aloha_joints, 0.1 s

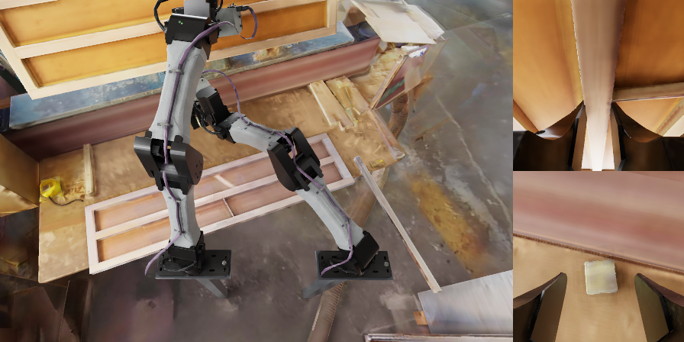R joints 45 152 125 2 10 4, 516 252 72, 76 52 -40, 56 -83 0, 72. L joints -10 112 134 -51 -26 77, 517 248 411, 85 30 -44, -42 -13 -90, 24. Camera -157 48 856, 48 0 -88, 1 -100 0
[-0.173, 1.958, 2.341, -0.892, -0.459, 1.340, 0.28, 0.785, 2.649, 2.186, 0.044, 0.175, 0.077, 0.83]

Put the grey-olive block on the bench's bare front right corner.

[-0.173, 1.958, 2.341, -0.892, -0.459, 1.340, 0.00, 0.792, 2.686, 2.200, 0.035, 0.218, 0.105, 0.83]
